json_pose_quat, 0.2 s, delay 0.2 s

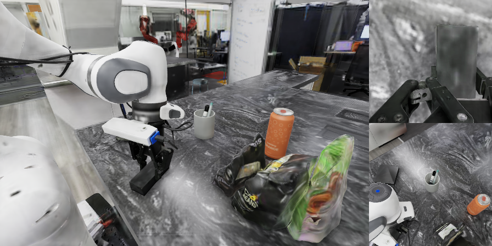R 242 -32 18, -17 -4 -98, -21 98 0, 49. Camera 11 -383 385, 66 60 -45, 66 -75 -4
{"arm": {"position": [0.242, -0.032, 0.018], "rotation": [0.087, 0.103, -0.991, 0.011], "gripper": 0.049}}

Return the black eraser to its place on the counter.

{"arm": {"position": [0.243, -0.033, 0.018], "rotation": [0.086, 0.103, -0.991, 0.011], "gripper": 0.070}}
